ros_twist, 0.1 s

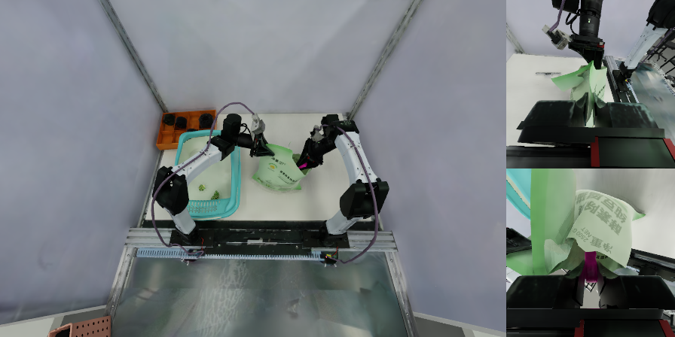R 262 -178 233, 4 57 -82, -23 -79 -56, 20. L 302 -59 280, -14 -98 -13, -98 11 16, 10. Camera -162 -7 970, 49 3 -87, 2 -100 -3

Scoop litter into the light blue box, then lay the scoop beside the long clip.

right_twist: {linear: {x: 0.014, y: 0.014, z: 0.007}, angular: {x: -0.02, y: 0.28, z: -0.41}}
right_gripper: {position: 0.000}
left_twist: {linear: {x: 0.000, y: 0.000, z: 0.000}, angular: {x: 0.00, y: 0.00, z: 0.00}}
left_gripper: {position: 0.000}
